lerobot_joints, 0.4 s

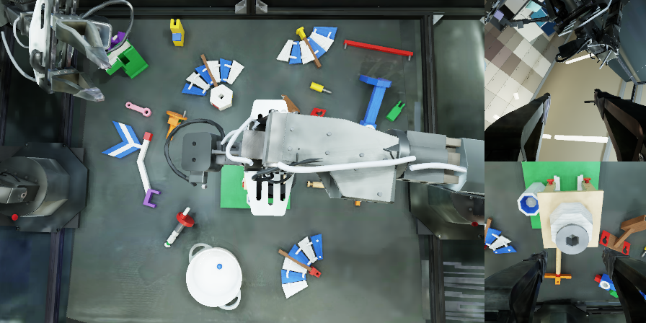R joints -7 15 -18 1 92 -5, 44 -39 213, -1 0 -100, 100 -2 -1, 52. L joints 73 -1 36 -84 107 -17, 150 205 299, -59 -81 9, 67 -42 62, 43. Camera 2 -4 694, 9 2 -100, 1 -100 -2
{"right_j1.pos": -6.8, "right_j2.pos": 15.2, "right_j3.pos": -17.6, "right_j4.pos": 0.8, "right_j5.pos": 91.8, "right_j6.pos": -4.7, "right_grip.pos": 86, "left_j1.pos": 72.8, "left_j2.pos": -1.0, "left_j3.pos": 36.2, "left_j4.pos": -84.5, "left_j5.pos": 107.5, "left_j6.pos": -17.3, "left_grip.pos": 71}

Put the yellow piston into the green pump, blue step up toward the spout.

{"right_j1.pos": -6.8, "right_j2.pos": 15.2, "right_j3.pos": -17.6, "right_j4.pos": 0.8, "right_j5.pos": 91.7, "right_j6.pos": -4.7, "right_grip.pos": 87, "left_j1.pos": 73.2, "left_j2.pos": 0.1, "left_j3.pos": 26.2, "left_j4.pos": -70.3, "left_j5.pos": 98.6, "left_j6.pos": -16.6, "left_grip.pos": 71}
